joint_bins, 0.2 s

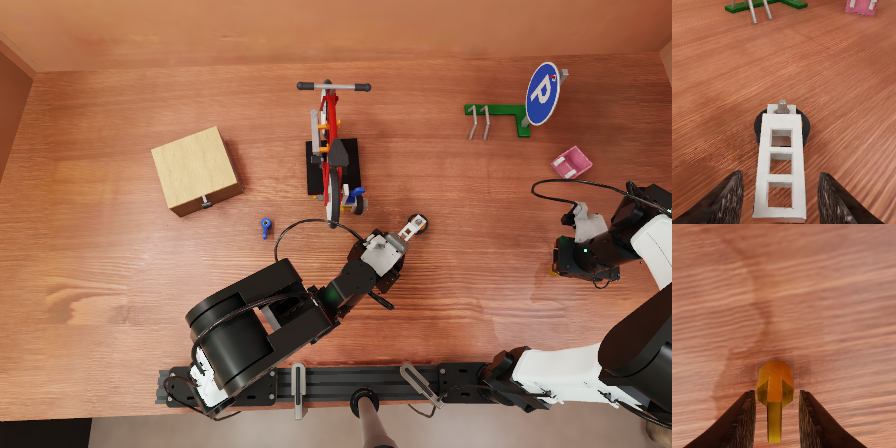R joints -37 96 53 -48 1 -26, 209 -413 34, -1 0 -100, -20 -98 0, 23. L joints -56 115 27 69 -10 -5, 261 -85 54, 66 -67 -33, -71 -70 1, 39. Camera 60 23 786, 32 2 -95, -1 -100 -2

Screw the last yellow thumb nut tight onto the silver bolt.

128 127 126 129 127 128 3 128 128 128 128 128 128 45
